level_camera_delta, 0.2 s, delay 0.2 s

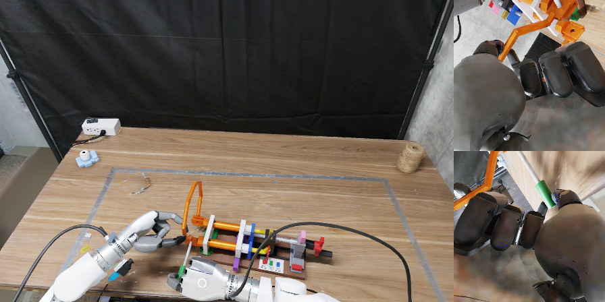R -111 780 383, -40 61 68, 77 63 -11, 13, tips -67 -151 227, -67 -172 228, -31 -138 134, -12 -143 127, 7 -146 125. L -99 683 452, 95 28 -13, 15 -7 99, 8, tips -47 161 216, -48 179 217, -18 147 127, 0 152 117, 17 159 112. Camera 836, 1 66 75, 100 -1 0

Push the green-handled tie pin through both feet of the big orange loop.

R502499516500501500487t500500500i500499500 L501500500501499500492t500499500i500500500r500500500
